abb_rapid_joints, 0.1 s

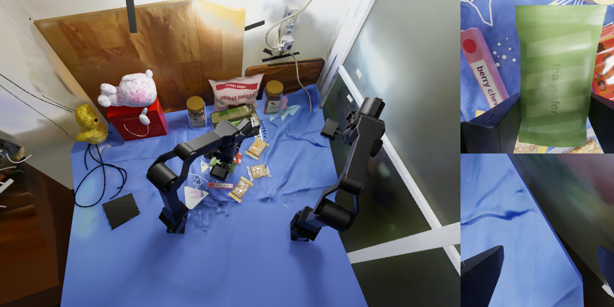R joints -25 79 74 -58 0 0, 293 -371 206, 41 -20 -89, -44 -90 0, 69. L joints -38 96 67 -62 -3 -110, 231 58 80, 2 5 -100, 95 -32 0, 45. Camera -192 17 963, 47 3 -88, 6 -100 0
T_ROB_R: MoveAbsJ [-25.3,78.5,74.0,-58.5,0.4,0.3], vmax, fine, tool0;
T_ROB_R: g_MoveTo 69.2;
T_ROB_L: MoveAbsJ [-38.3,96.2,67.5,-62.3,-3.0,-109.9], vmax, fine, tool0;
T_ROB_L: g_MoveTo 45.5;

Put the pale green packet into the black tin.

T_ROB_R: g_MoveTo 68.9;
T_ROB_L: g_MoveTo 43.8;
